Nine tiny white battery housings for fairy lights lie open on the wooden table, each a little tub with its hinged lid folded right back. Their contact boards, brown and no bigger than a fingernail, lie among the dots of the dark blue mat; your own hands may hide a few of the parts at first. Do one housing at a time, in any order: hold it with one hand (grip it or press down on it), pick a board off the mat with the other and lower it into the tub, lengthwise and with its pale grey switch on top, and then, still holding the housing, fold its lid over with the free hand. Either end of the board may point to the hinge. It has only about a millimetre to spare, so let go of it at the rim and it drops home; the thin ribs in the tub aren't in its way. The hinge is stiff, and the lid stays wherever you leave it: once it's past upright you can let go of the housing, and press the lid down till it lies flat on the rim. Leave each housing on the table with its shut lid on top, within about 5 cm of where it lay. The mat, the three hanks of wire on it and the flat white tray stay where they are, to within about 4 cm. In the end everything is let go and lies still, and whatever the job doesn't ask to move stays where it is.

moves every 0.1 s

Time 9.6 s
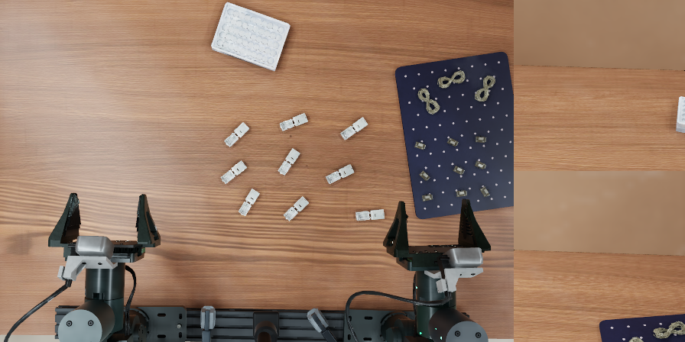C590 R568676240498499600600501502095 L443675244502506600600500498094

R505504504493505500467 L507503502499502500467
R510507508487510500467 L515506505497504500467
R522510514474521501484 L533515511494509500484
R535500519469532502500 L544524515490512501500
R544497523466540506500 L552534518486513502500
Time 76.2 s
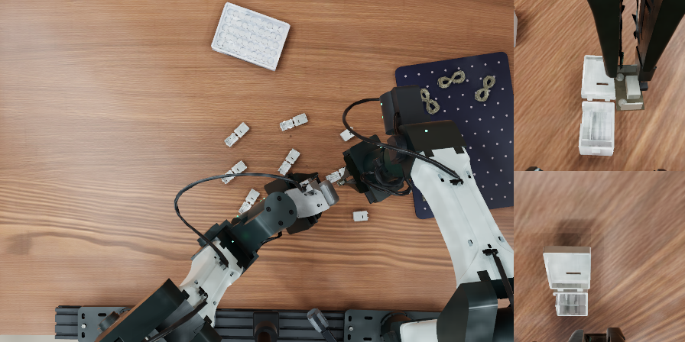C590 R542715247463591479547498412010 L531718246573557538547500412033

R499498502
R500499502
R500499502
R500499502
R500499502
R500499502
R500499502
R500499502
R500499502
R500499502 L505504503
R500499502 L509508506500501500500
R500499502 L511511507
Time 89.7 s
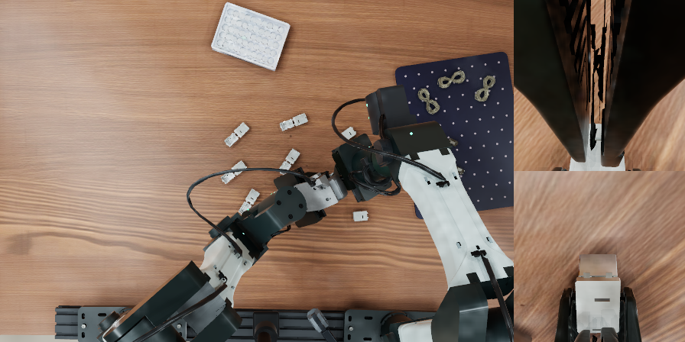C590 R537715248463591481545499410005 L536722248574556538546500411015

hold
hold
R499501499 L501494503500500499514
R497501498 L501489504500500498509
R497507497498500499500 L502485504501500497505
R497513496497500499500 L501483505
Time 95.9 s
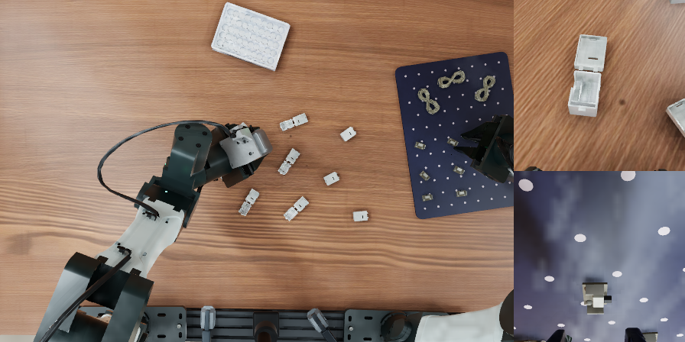C590 R595717264462591518456500410024 L504715267574557536545499410034

R499502499
R499501499
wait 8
R501506500
R502512501499499500500
R501515501
R500514500
R500507500
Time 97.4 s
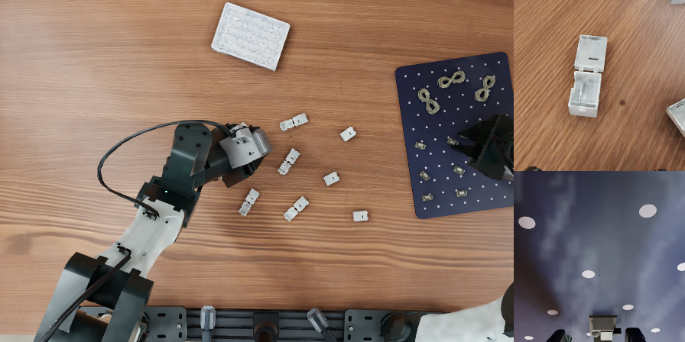C590 R595721265462591517456499410024 L504715267574557536545499410034

R500504498
R500503497
R500503497
R500503498
R500503498
R500502498
R500501499
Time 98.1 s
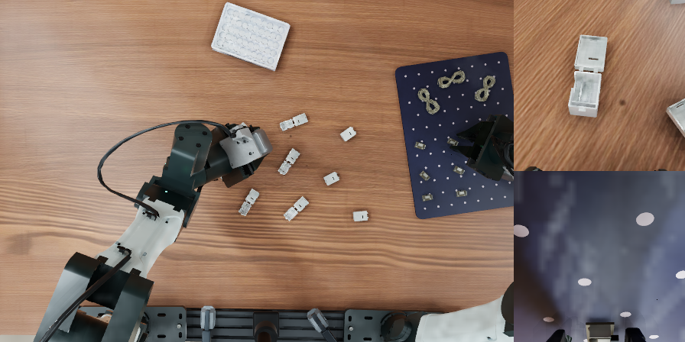C590 R595722265462591517456499410024 L504715267574557536545499410034

hold
hold
R500501500
R500502500
R500502500
hold
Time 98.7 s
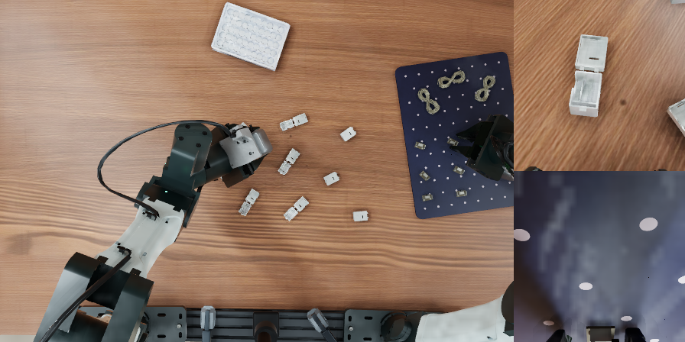C590 R595722265462591517457499410024 L503715267574557536545499411034

R500501499500500499484
R501500499500500499484
R501500499500500500493
hold
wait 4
R499485501501500499500
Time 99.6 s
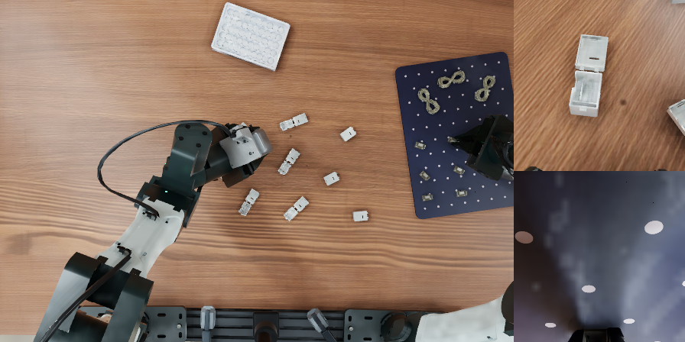C590 R595722265462591517457499410010 L503715267574557536545499411034

R497469503502499499500
R482463504503494498500
R472458511506490497500
R449463517508482497500
R434472518508477498500
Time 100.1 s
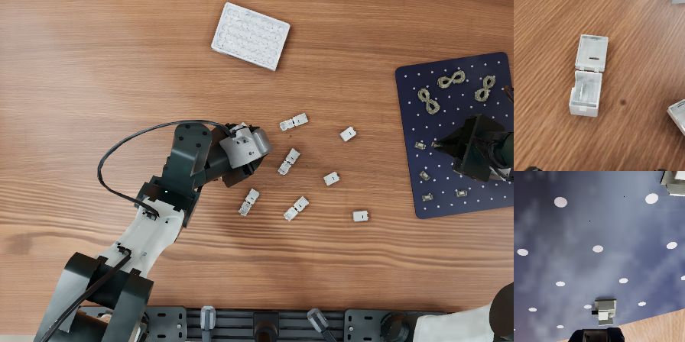C590 R582716263458590508470495405010 L503715267574557536545499411034

R426481518506474498500
R424485517505474499500
R424485518505474499500
R424488517505474500500
R423491514503474500500
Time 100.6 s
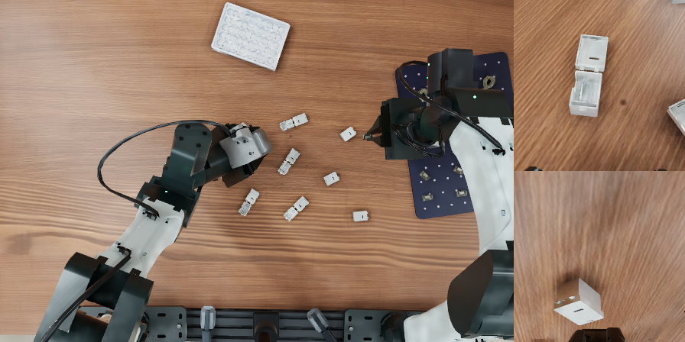C590 R549713267458591493509496400010 L503715267574557536545499411034

R422491514504474500500
R425492515504475501500 L507501505500504500500
R428493513504477501500 L515502509500508500500
R448501514504485501500 L518506512501507499500
R466508515505493501500 L519509510502506499500
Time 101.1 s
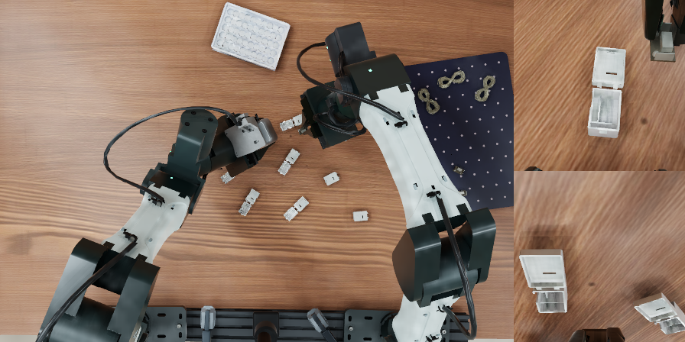C590 R522714270463591480539496408010 L506717272574558535543499410034

R484505512504499501500 L513508503501505499500
R492499512504501501500 L510503499501504499500
R495494511503501501500 L508498498502504499500
R495494510503501501500 L507497497502504499500
R495494510503501501500 L507498497502504499500
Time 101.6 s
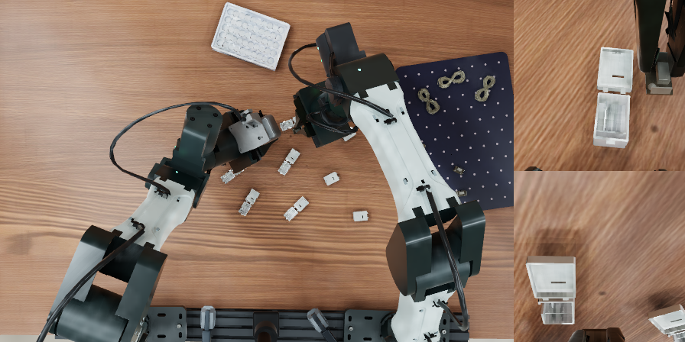C590 R520716271463591480540496409010 L507719273574558534543498410034

R495494510503501501500 L507498496502504499500
R496495508 L506498497502503499500
R497497504 L504499497
R498499502 L502500498
L500501498
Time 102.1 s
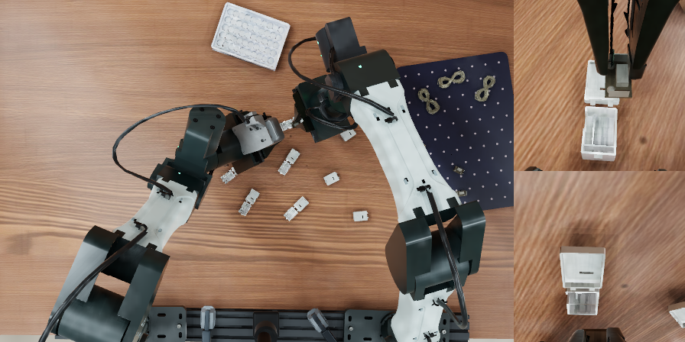C590 R519715274462591483539499408010 L509718272576557533540500408034

L500501499
L499502499
L499502499
L499501499
L499501499
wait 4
L504505501499501500500
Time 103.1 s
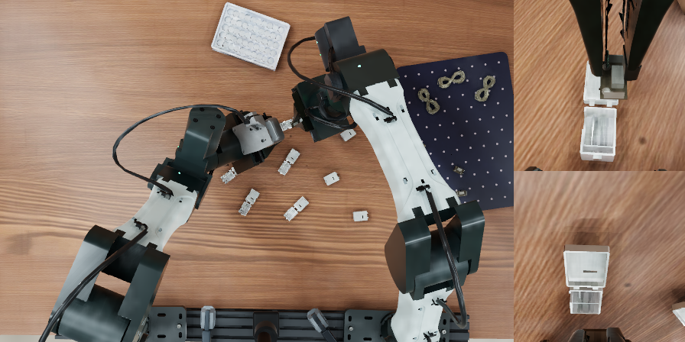C590 R519715274462591483539499408010 L509718272576557533540500408034

L508509504499503500500
L512511506499503500500
L515506510
L512499509
L506498507
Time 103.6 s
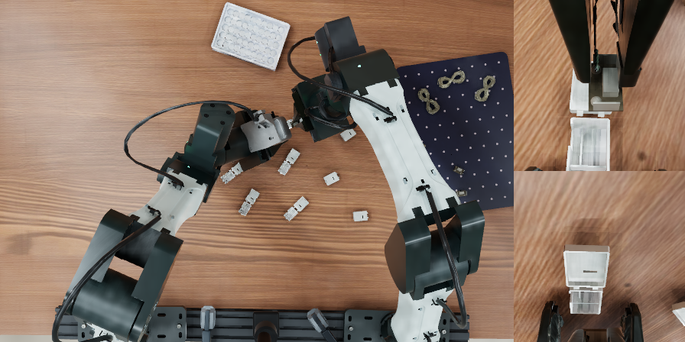C590 R519715274462591483539499408010 L512722273576557529537499407034

L503498505
L502498505
L502498505
L502498505
L502498504
L501499503
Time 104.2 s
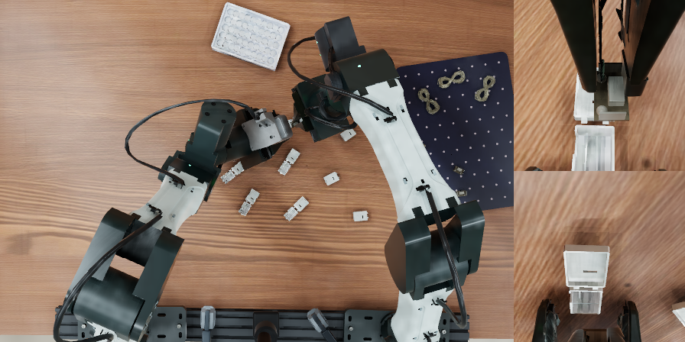C590 R519715274462591483539499408010 L513722273577557530537499407034

L501499502
hold
hold
R498503500500501500500 L499500501500499500474
R495507499500503500500 L499500501500499500474
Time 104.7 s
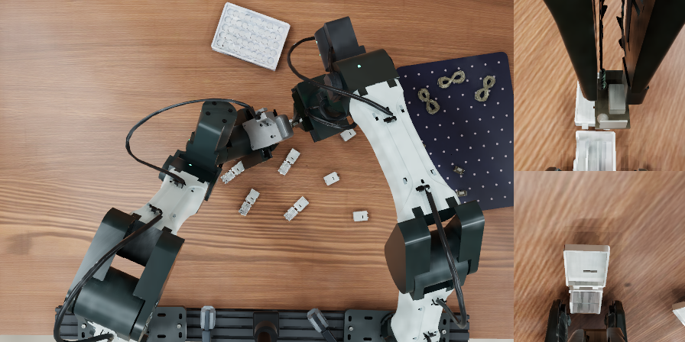C590 R519715274462591484539500408010 L513722274577557530537499407017

R494509498500504500500 L499502501500499500489
R495512494498504499500 L499504501500499500493
R499511490496503499500 L499504500500499500493
R502509490496503499500 L499504500500500500494
R503508491496502499500 L499504499
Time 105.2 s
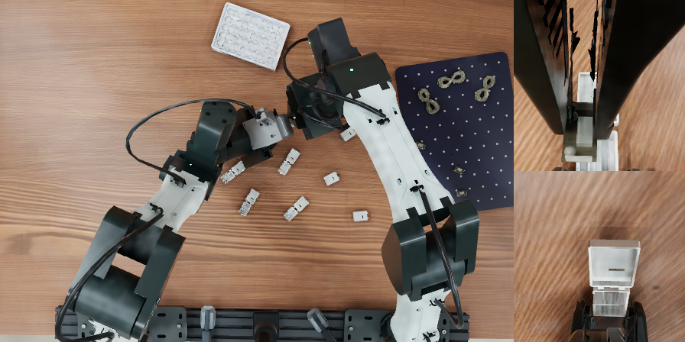C590 R516716276461591487537502407010 L513722274577556530537500407014

R504507491496502499500 L499503499
R504506492496501499500 L498503498
R504506492496501499500 L498503498
R503505493497501499500 L499503498
R502504495 L499503498
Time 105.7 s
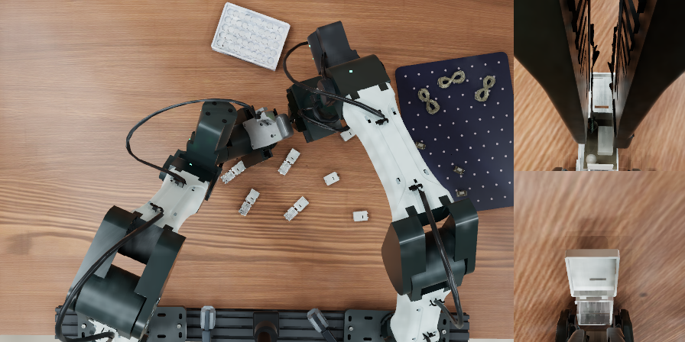C590 R517718274461591485536500407010 L513722274577556531537500407014

R502501497 L499503498
L499503498
L499503498
L499503498
L499503498
L499503498
L499503498
L499503498
L499503498
L499503498
L499502498
R499501502 L499502498
R498504503 L499502498
R498506503 L499502498
R497507504 L499502498
R498507504 L499502498
R498507503 L499502498
R498507503 L499502498
R498507503 L500502498
R498507503 L500502498
R498507503 L499502499
R498507503 L499502499
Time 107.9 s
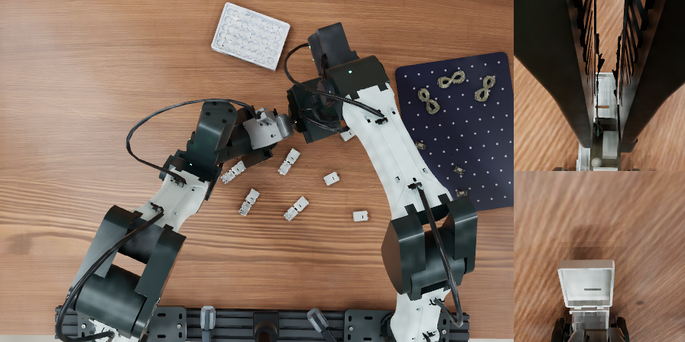C590 R517719274462591484535499406010 L514722274577556530537500407014

R498505502 L499502499
R498502501 L499502498
R498498502 L499502499
R499498502 L500502499
R499498502 L500502499
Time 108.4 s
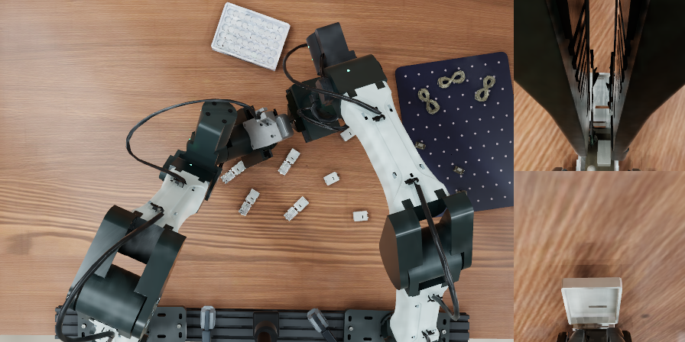C590 R516720274461591484535498406010 L514722274577556530537500407014

R499498501 L499502499
L499502499
L499502499
hold
hold
R500498501
hold
hold
R500499501
R500500500
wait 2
R500500500501500500508
R500500500500500500508
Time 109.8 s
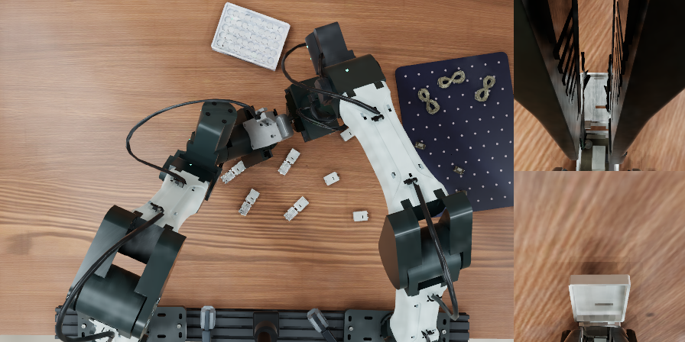C590 R516720274461591484535499407015 L514722274577556530536500407014

R501500499500500500505
hold
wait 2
R508498500499501499500
R515496502
R524495508499500499492
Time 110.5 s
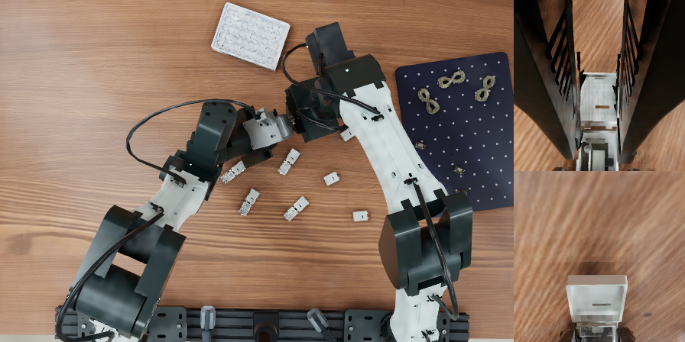C590 R517720274461591483535498406015 L514722274578555530536500407014

R533494513500499500492
R538496518502499500495
R537500519503498501500
R525508512502497501500
R514514508501497501500
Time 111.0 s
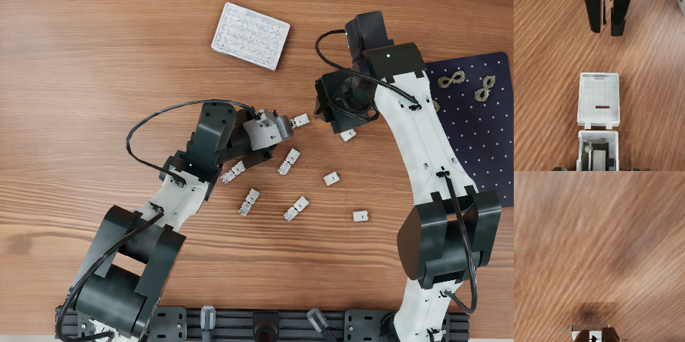C590 R529719278461591484534498406006 L514722274578555530536500407015

R503515505501497501500
R498513504501496500500
R493511502
R490510501
R490508501
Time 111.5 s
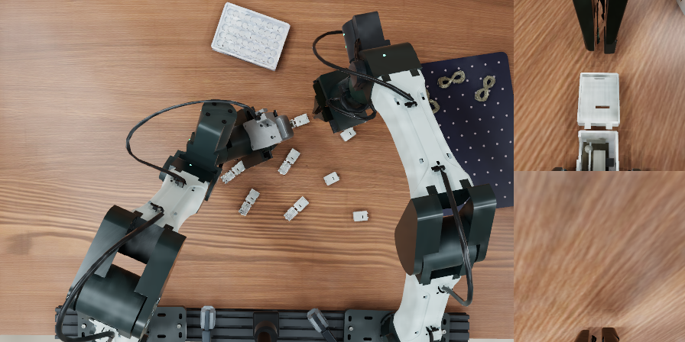C590 R528721278461591484536499407006 L514722274578555530536500407015

R494506501
R498506502
R500506503
R500506502
R500505502
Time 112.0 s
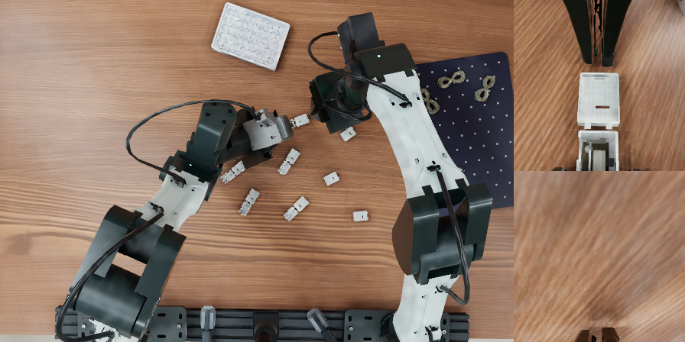C590 R527722278462591483537498407006 L514722274578555530536500407015

R500504503
R500501503
R500499503
hold
hold
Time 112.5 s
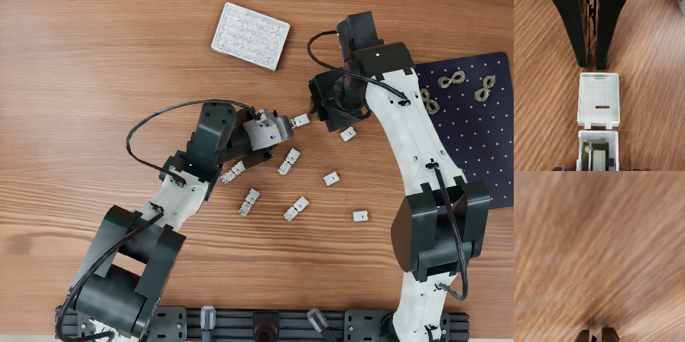C590 R527723279462591483537499407006 L514722274578555530536500407015

hold
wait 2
R496496499501501501500
R491493499503501502500
R489493497
R488492491
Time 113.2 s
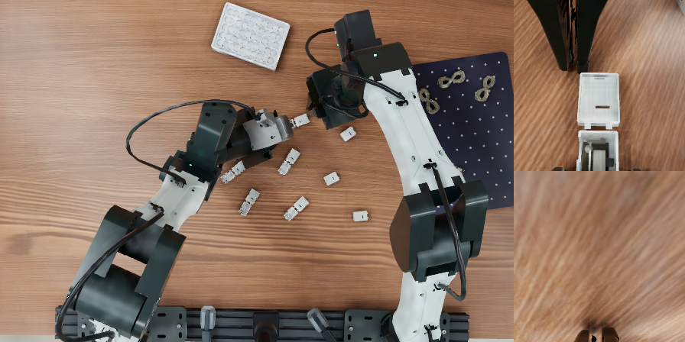C590 R525723280461591486537502407006 L514722274578555530536500407015

R491486488
R494479490
R493473490
R492468491
R489465494502499502500
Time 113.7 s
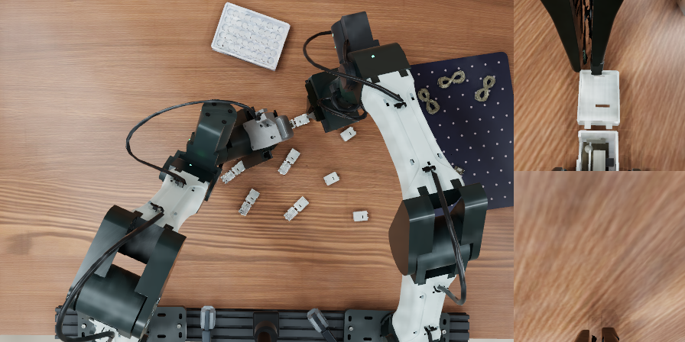C590 R525721278463591484536498407006 L514722274578555530536500407015

R487464496503499503500
R486469496503499503500
R487474496502499503500
R485480494502499503500
R483486494502499503500
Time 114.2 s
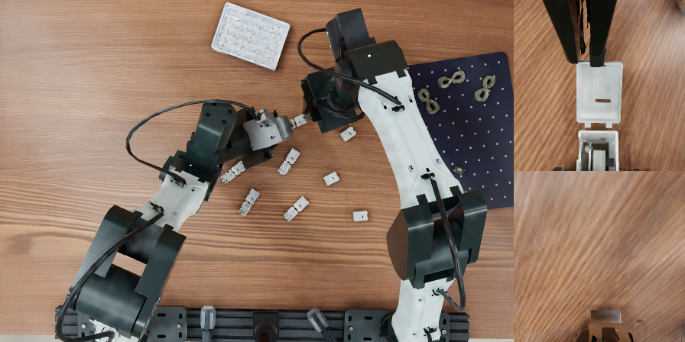C590 R523717278463592484536498407006 L514722274578555530536500407015

R480489491502499503500
R477492488
R475495485500499502500
R476500481497499502500
R482503482496499502500
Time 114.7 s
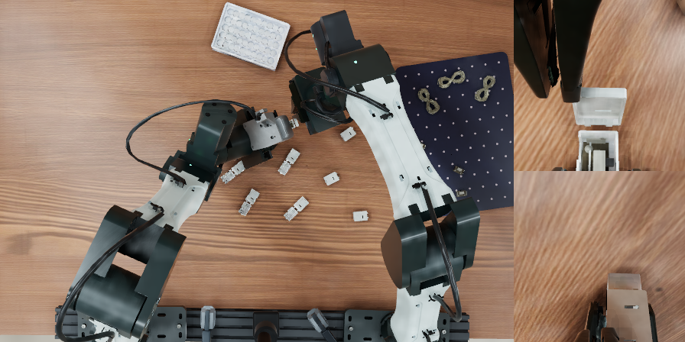C590 R517715277463592487537501407006 L514722274578555530536500407015

R488504484496499501500
R496503487496500501500
R499503489497501501500
R499503489497501501500
R499501489497500501500
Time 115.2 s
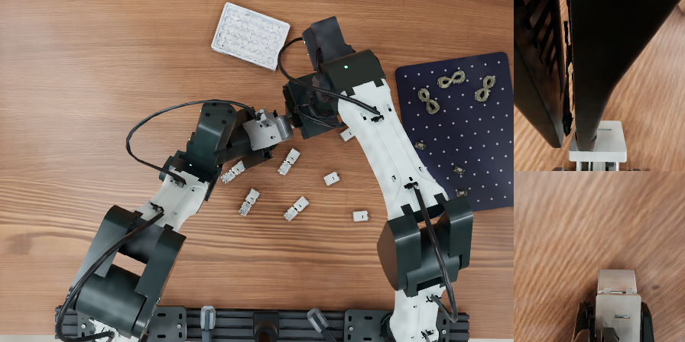C590 R515717275463592484537499407006 L514722274578555530536500407015

R498497493
R497495496
R498494497
R498493499
R499493501
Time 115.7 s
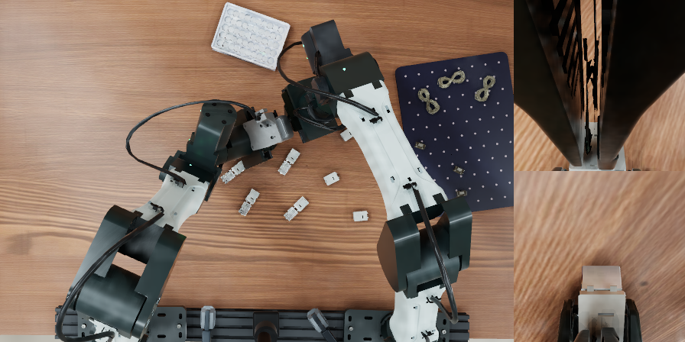C590 R515717274462591483537498407006 L514722274578555530536500407015

R500495501
R500497501
hold
hold
hold
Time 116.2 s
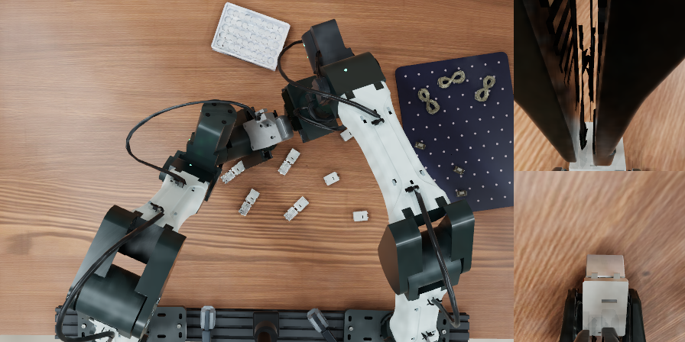C590 R515716274461591484537499407006 L514722274578555530536500407015

R499507499498500499500 L499494502500499500514
R498513497497500498500 L498488503500499499509
R497515497 L499484504
R498517497 L499482507
R500522496497501499500 L499480507503498499514
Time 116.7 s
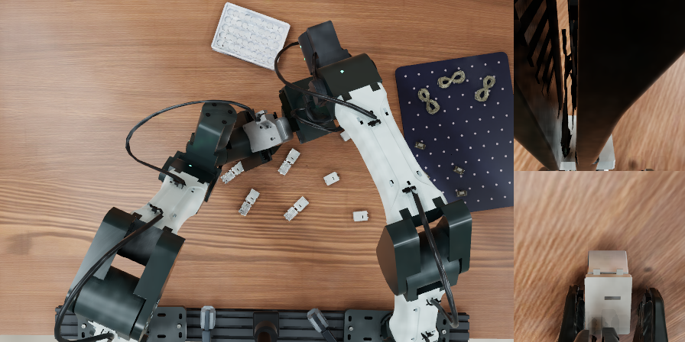C590 R514716273461591484537500407006 L513722272578557527535497406027

R501527495497501498500 L499478508504498498514
R501530494497501498500 L497476509504498498508
R500532494497500498500 L495475509505498499500
R501527494496500498500 L491472508505498499500
R502525493496500497500 L489470508506498498500
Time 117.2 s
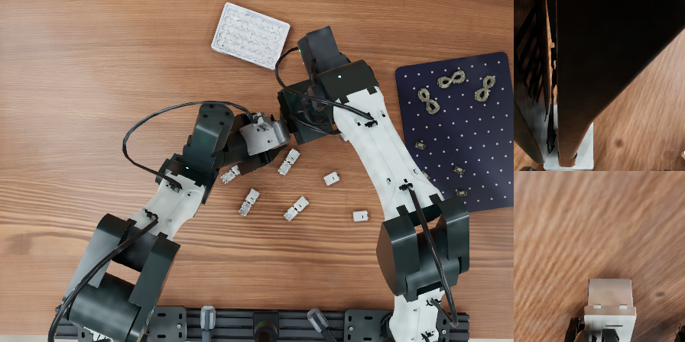C590 R512720273459590486537502407006 L511722270577559526536495407037

R503525493495500496500 L491472509507499498500
R504525493495500496500 L494476508507499498500
R505515500495500496500 L498476510508500498500
R505505508495501496500 L500476511507500498500
R506495508497500497500 L500476512507500497500
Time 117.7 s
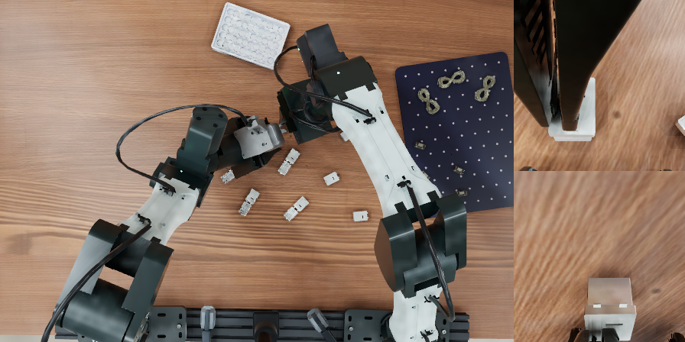C590 R513719273460590482537498407006 L509722269576560526536495407037

R507486508502500498500 L501475513507499497500
R506487508504500499500 L501475512507499497500
R505488510505500500500 L501475512507499497500
R505488510505500500500 L501476512507499497500
R504487510505500500500 L503477512507500497500
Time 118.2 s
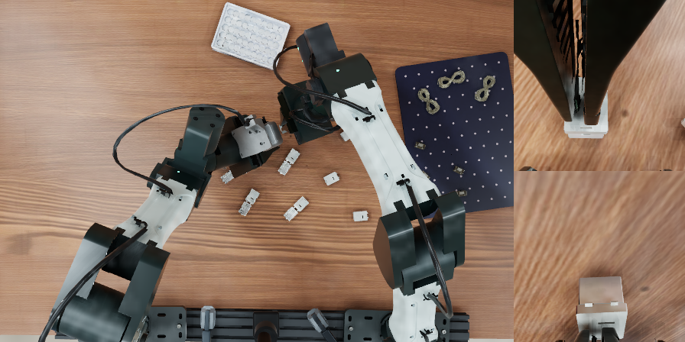C590 R513719272461590480537496407006 L508720270575560528537497407037

R504488510505500500500 L504481509505501497500
R504488510505500500500 L504487507504501498500
R503488509504499501500 L504491506503501498500
R502491508503499501500 L504493505502501498500
R502494507 L504493505
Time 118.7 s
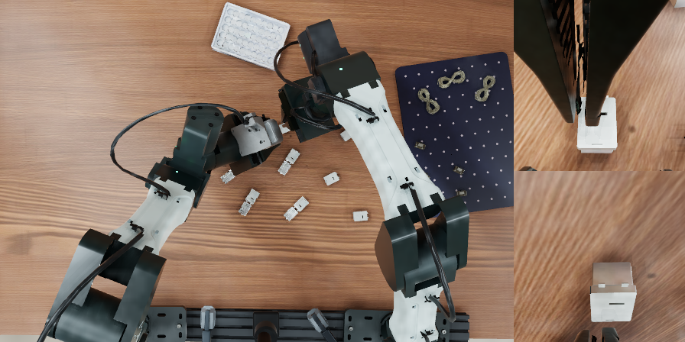C590 R514717274461591483538499407006 L508718271576558530538499407037

R501498504 L503495503
L502497501
hold
hold
hold
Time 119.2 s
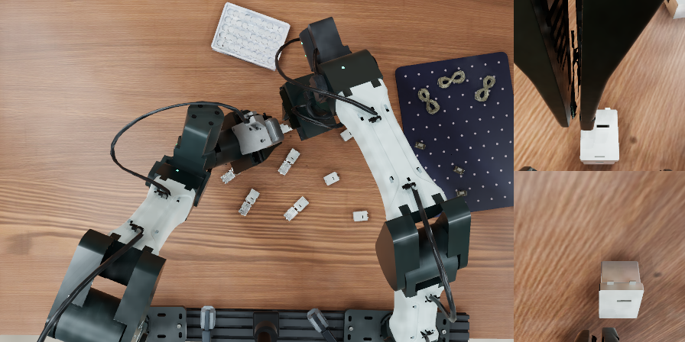C590 R514716275461591484538500407006 L509717271577557530537499407037

hold
hold
R504493500501501499519 L501495498500498501495
R508486501502501498519 L501490496501497502495
R530488494502502499509 L497491481501483501500
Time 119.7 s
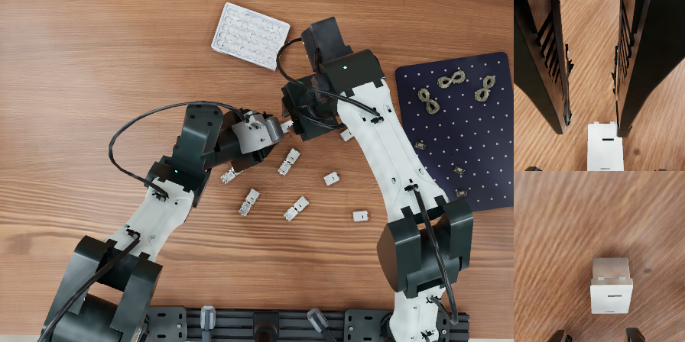C590 R516714274462591484537499407024 L509712272577554534539503408034

R549493488503504499500 L491501464500469501500
R568501477500504499500 L484517448493458501500
R573508470498504498500 L475527448489451502500
R572511466497502499500 L470525465489455502500
R571510464497501499500 L468520482492461502500
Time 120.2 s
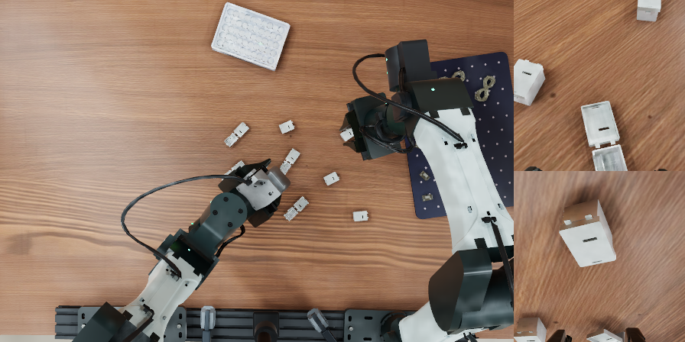C590 R543711266461591489527500404024 L509713253561554558569500428034

R570509465498500499500 L471514496496472502500
R569509466499500500500 L476511499498481502500
R568509465498500500500 L483510497499488503500
R568509464498499500500 L487510495498493503500
R567512465497499500500 L488511494498495504500
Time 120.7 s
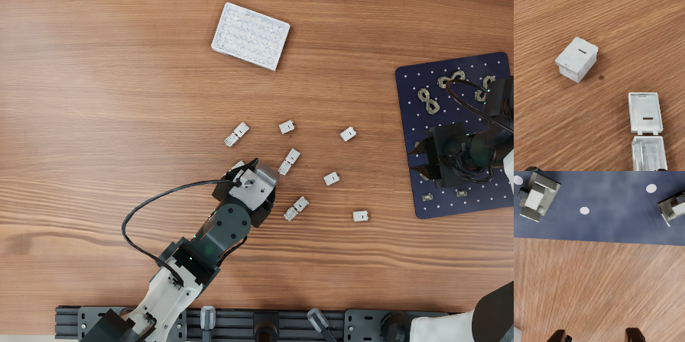C590 R575712254460591493518500402024 L504713254550555567581499441034

R567514465497498501500 L489511493498496504500
R563514466497498502500 L492509494498497503500
R559514468498498503500 L495506496
R538519479499497502500 L497504498
R520522488500496501500 L499503498
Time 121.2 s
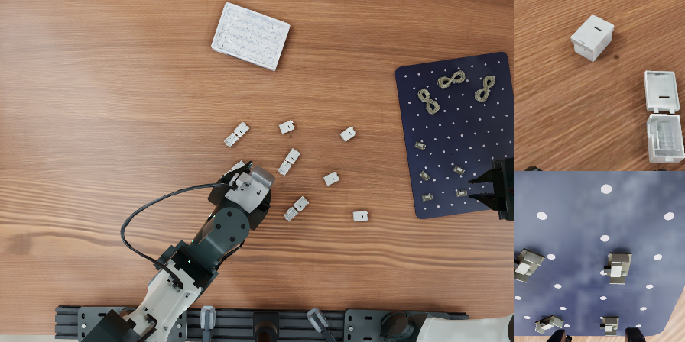C590 R600713242459591495513501401024 L502715253546556569583500444034

R504519494499495501500 L500502499
R497516494497496503500 L500502499
R495516493496497503500
R495516494496498503500
R495515493496499503500
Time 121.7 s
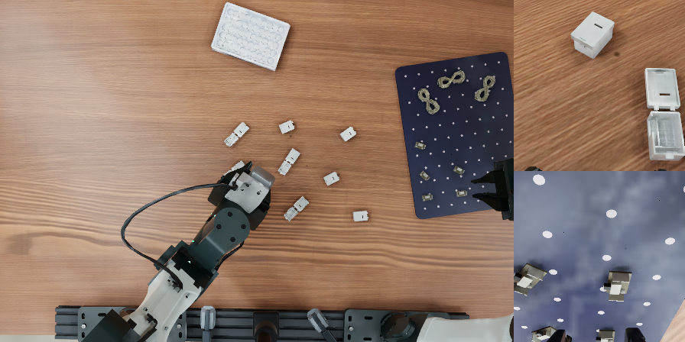C590 R601714242460592496517503401024 L502715253546557568583500444034

R495514493496499503500
R495512493496500503500
R495508494497500502500
R497505496
R498502498
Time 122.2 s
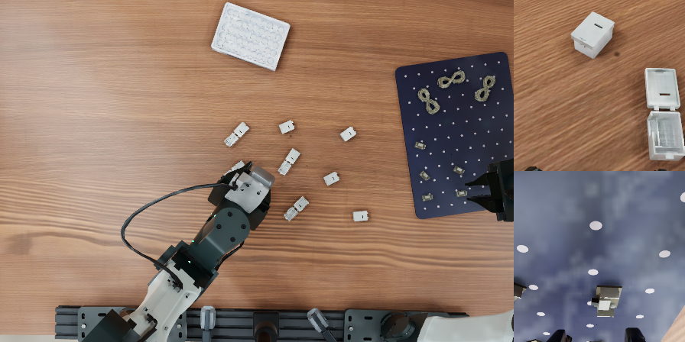C590 R600717241458590493517500402024 L502715253546557568583500444034

hold
hold
hold
hold
hold
R501505498500503500500
